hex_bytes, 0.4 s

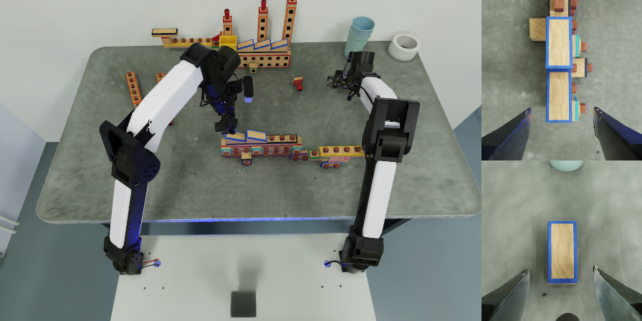R 384 775 745, 17 71 68, 97 0 -24, 53. L -34 657 477, 25 97 -1, 2 -1 -100, 53. Camera 823, -1 88 48, 100 1 0

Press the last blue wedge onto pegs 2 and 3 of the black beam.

81380686E80080080063280080080080080080063E
